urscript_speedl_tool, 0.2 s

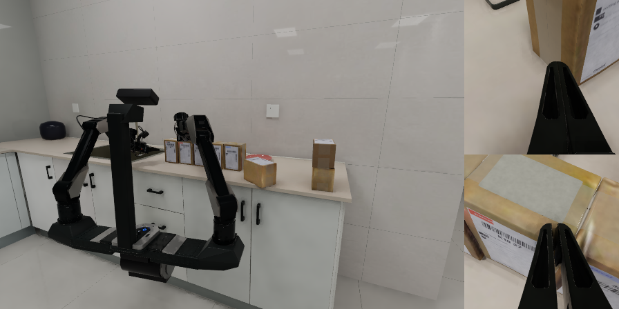R -248 215 1328, 1 37 93, 100 -9 3, 0. L -465 288 1398, 82 24 53, 53 7 -85, 0. Camera 371, 0 22 97, 100 0 0

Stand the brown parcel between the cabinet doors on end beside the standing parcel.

speedl(in_tool([-0.002, 0.081, -0.048, 0.07, -0.20, -0.19]), a=5) # right
rq_move(255) # right
speedl(in_tool([0.043, 0.059, -0.042, -0.02, 0.10, 0.25]), a=5) # left
rq_move(159) # left
